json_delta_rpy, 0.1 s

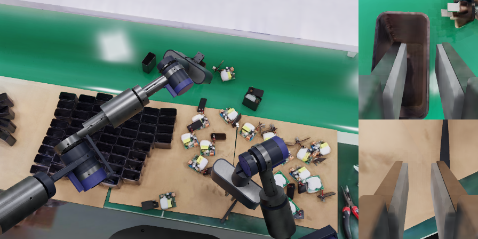R 303 -154 55, 0 1 -100, -52 -85 -1, 14. L 747 -8 44, 51 -30 -81, -51 -86 0, 17. Camera 7 -38 1205, 42 6 -91, 15 -99 0

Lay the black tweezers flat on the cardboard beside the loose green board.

{"right": {"position": {"x": -4.3, "y": -2.8, "z": -7.5}, "rotation": {"roll": -0.2, "pitch": 0.2, "yaw": 0.0}, "grip": 0.29}}
